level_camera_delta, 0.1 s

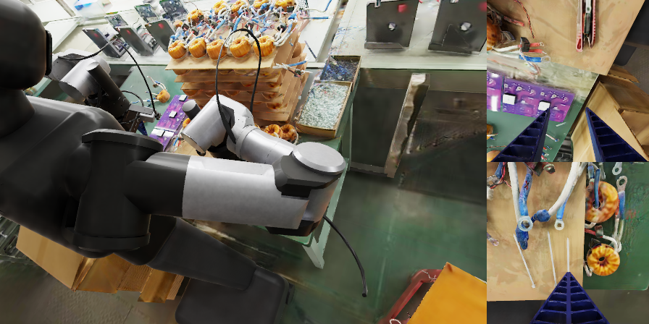R -205 657 350, 2 100 4, 92 0 -38, 1. L -566 562 520, -7 100 -6, -6 -7 -100, 51. Camera 746, -28 81 52, 94 33 0

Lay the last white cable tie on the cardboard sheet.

R500511500500500500499 L500500500500500500501
